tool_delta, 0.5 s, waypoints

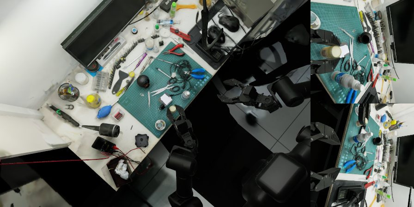R 343 1299 208, -67 66 33, 44 0 90, 69. L 96 1352 113, -33 62 72, 91 0 42, 35. Camera 1434, 0 99 10, 100 0 0

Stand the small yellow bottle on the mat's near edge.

R500501500500500500501 L481505512500500500466
